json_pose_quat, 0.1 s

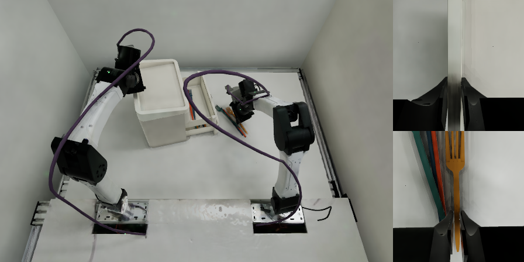R 420 -191 21, 33 19 -92, 49 -87 0, 6. L 415 254 262, 69 18 -70, 25 -97 0, 15. Camera -175 12 950, 50 0 -87, 1 -100 0
{"right": {"position": [0.420, -0.191, 0.021], "rotation": [0.050, -0.949, -0.246, -0.188], "gripper": 0.006}, "left": {"position": [0.415, 0.254, 0.262], "rotation": [0.051, -0.915, -0.118, -0.383], "gripper": 0.015}}

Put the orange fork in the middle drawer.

{"right": {"position": [0.422, -0.189, 0.069], "rotation": [0.051, -0.948, -0.246, -0.196], "gripper": 0.000}, "left": {"position": [0.415, 0.254, 0.256], "rotation": [0.051, -0.919, -0.118, -0.372], "gripper": 0.000}}
